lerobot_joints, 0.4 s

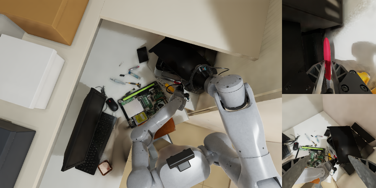R joints -68 97 81 -113 156 52 31, 356 -206 551, 56 4 -83, 13 -99 4, 82. L joints 50 -103 -10 -61 50 26 -39, 400 -297 33, 48 -50 -72, -50 52 -69, 13. Camera 245 88 1309, 16 -7 -98, -42 -91 0
{"right_j1.pos": -68.3, "right_j2.pos": 96.8, "right_j3.pos": 81.0, "right_j4.pos": -112.6, "right_j5.pos": 156.4, "right_j6.pos": 51.5, "right_j7.pos": 30.6, "right_grip.pos": 99, "left_j1.pos": 50.0, "left_j2.pos": -103.2, "left_j3.pos": -10.3, "left_j4.pos": -61.2, "left_j5.pos": 49.7, "left_j6.pos": 25.8, "left_j7.pos": -39.3, "left_grip.pos": 15}

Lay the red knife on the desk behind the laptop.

{"right_j1.pos": -68.3, "right_j2.pos": 96.8, "right_j3.pos": 81.0, "right_j4.pos": -112.6, "right_j5.pos": 156.4, "right_j6.pos": 51.5, "right_j7.pos": 30.6, "right_grip.pos": 99, "left_j1.pos": 50.0, "left_j2.pos": -94.9, "left_j3.pos": -9.1, "left_j4.pos": -78.5, "left_j5.pos": 52.1, "left_j6.pos": 35.1, "left_j7.pos": -46.8, "left_grip.pos": 0}
